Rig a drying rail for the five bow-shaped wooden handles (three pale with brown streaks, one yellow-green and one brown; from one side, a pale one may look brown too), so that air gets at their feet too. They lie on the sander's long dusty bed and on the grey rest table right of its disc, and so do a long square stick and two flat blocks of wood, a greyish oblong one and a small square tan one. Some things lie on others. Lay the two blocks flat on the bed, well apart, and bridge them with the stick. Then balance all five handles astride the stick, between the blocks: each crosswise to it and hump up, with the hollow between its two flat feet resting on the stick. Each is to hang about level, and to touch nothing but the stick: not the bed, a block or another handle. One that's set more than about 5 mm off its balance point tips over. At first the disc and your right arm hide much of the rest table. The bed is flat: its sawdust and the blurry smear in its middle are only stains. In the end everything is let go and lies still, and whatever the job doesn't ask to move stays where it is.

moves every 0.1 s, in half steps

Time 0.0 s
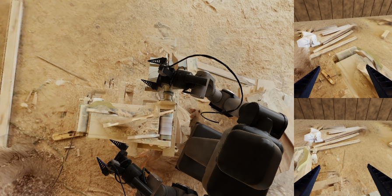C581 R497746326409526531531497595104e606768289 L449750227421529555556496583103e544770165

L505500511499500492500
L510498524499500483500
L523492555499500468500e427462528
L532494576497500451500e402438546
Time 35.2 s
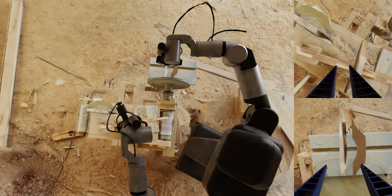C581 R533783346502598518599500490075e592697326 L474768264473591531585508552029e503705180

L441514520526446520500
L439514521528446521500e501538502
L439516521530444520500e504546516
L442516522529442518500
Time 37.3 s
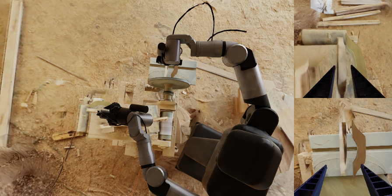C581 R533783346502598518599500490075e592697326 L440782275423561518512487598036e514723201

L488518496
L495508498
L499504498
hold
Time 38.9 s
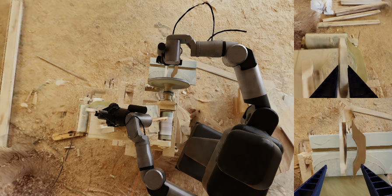C581 R533783346502598518599500490075e592697326 L439776274423562519515489598021e511720196

L537454491499534503490
L557464485499550503490
L573484472494562502490
L584488473495572504490
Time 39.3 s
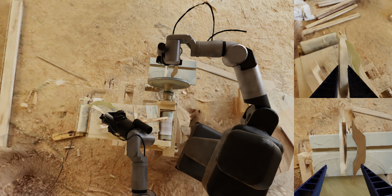C581 R533783346502598518599500490075e592697326 L450769269434560546552492585021e502715173

L586492468495572504490e492486367
L585492464495570504490e503480384
L582488468497570503490
L575490466497566503490
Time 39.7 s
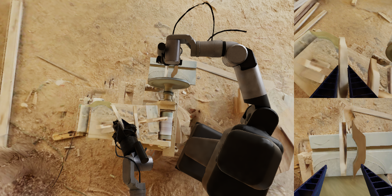C581 R533783346502598518599500490075e592697326 L468768262465561571589497546021e502709150

L542492480499538503490
L530500483499530503490
L544510481497538503490
L519508483499522503490
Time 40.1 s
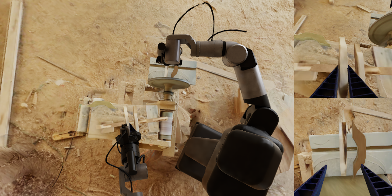C581 R533783346502598518599500490075e592697326 L476768258484562577598500521021e504704144

L510518494500512500490
L510534494500510500490
L507534495
L500524500e500524500
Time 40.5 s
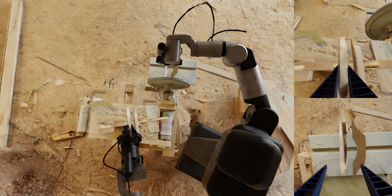C581 R533783346502598518599500490075e592697326 L478774257488562578599500515021e504706144

L498512501e500518500
hold
hold
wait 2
L500502500502500495490
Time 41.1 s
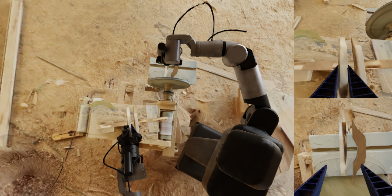C581 R533783346502598518599500490075e592697326 L478775257488562578599500515021e504708144

L501504497504500488490
L498510496504500488490
L497510497502500490490
L499508498501498493490
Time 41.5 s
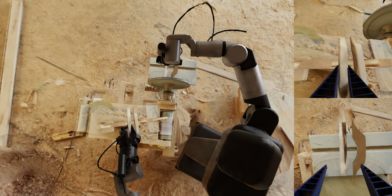C581 R533783346502598518599500490075e592697326 L478777256494561579598491515021e504712143

L500504500
hold
hold
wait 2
L503502501500500500514
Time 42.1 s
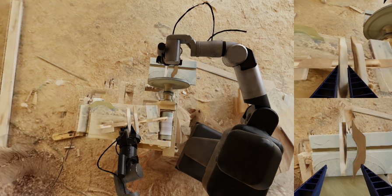C581 R533783346502598518599500490075e592697326 L478777256493561579598490516021e505712143

L501500502500500500509
L501500502500502500506
hold
hold
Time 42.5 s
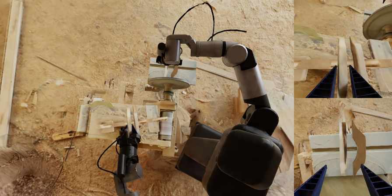C581 R533783346502598518599500490075e592697326 L478777256494560579598490515030e505712143

hold
hold
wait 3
R501510502500500500467 L500492494
R499520503500500500467 L500486489
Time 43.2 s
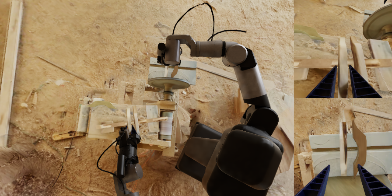C581 R532784346502598517599500490053e592698326 L478776255494561579598490515030e505712142

R502538506500500500481 L501470476
R503550507 L505458465
R505550507 L499454440
R502544506 L499456420
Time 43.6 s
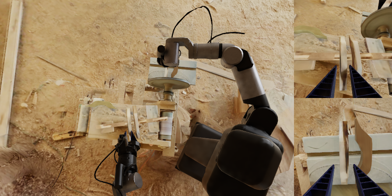C581 R532793347501598517599500490043e591702326 L478768245494561579598490515030e509706133

R502530506 L492462393
R504518505 L492466378
R502508504 L490476383
R501504502 L492480397
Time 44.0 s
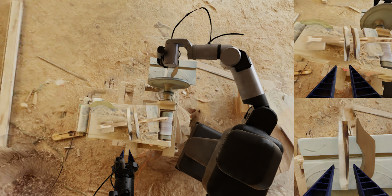C581 R532796347502598517599500490043e590704326 L476761222494560580599490514030e519699119

L496486428
L493492453
L498498479e511502489
L497500493e504510494
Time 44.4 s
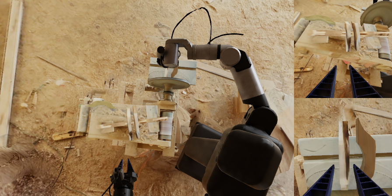C581 R532796347502598517599500490043e590704326 L475759213494561579598490515030e523695115

hold
hold
hold
hold
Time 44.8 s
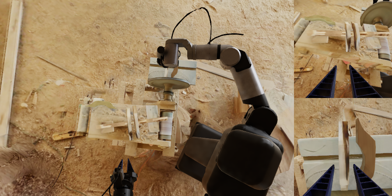C581 R532796348502598517599500490043e590704326 L475759213494561579598490515030e523696115

R500500500500500500460
R500500500500500500460
R500500500500500500474
R500500500500500500482
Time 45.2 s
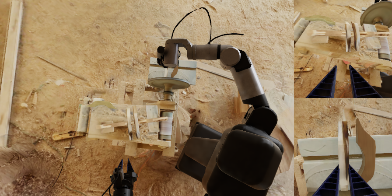C581 R532796348502598517599500490020e590704326 L475759213494561579598490515030e523696115

R500500500500500500481
R500500500500500500481
R501498502
R501496502
R503482507
R506470515
R508444518
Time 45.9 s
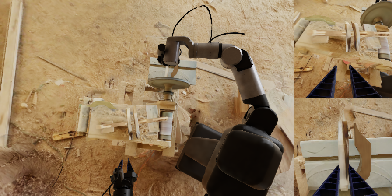C581 R533793349502598518600500490020e591703326 L475759213494561579598490515030e523696115

R509426520503502501490
R504404514506502504490
R503392503508502503490
R501380493512502504490
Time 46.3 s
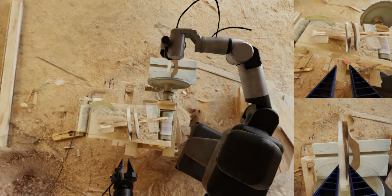C581 R536772352502597523599501488020e596693327 L475759213494561579598490515030e523696115

R499374483514502503490
R488398457512500504490
R478424438512498502490
R470462408508492499490
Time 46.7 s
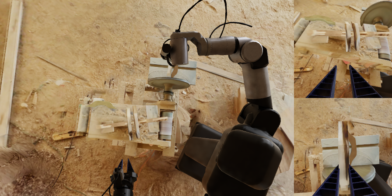C581 R533754342501595531599503487020e595684324 L475759213494561579598490515030e523696115

R458486385506490500490
R459500376505490496490
R458500379503490497490
R457502377503490497490
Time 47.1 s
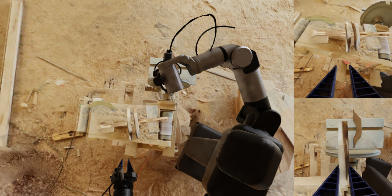C581 R524754317501594534600501494020e583682317 L475759213494561579598490515030e523696115

R456502375506490498490
R455502373506490498490
R456502375505492496490e427486414
R456504380503492497490e433490409
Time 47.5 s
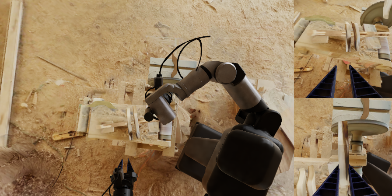C581 R515755290501593537600498501020e567682301 L475759213494561579598490515030e523696115

R455504387502492499490
R451522393491492499490
R442536398483490501490
R444556424477490501490
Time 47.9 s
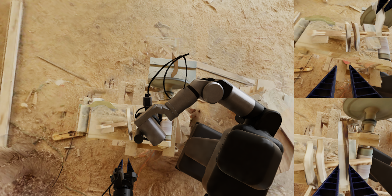C581 R504761268499595530600499509020e557686286 L475759213494561579598490515030e523696115

R447568442470490502490
R468564470478496500490
R484556483489498500490
R493538494
